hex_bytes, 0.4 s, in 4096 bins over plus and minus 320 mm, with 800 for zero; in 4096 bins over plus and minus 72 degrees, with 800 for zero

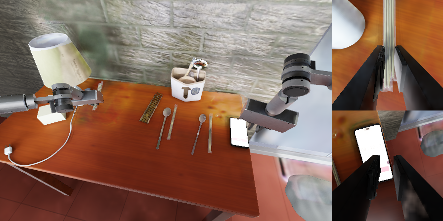R 338 521 372, 16 94 31, 89 0 -46, 19. L -389 582 587, -7 82 57, 99 0 13, 14. Base. Head 6 48. Camera 621, -2 74 67, 100 2 0

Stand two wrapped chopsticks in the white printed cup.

800800800800800800BF281683A7EA7EC805835FFF800800800800800
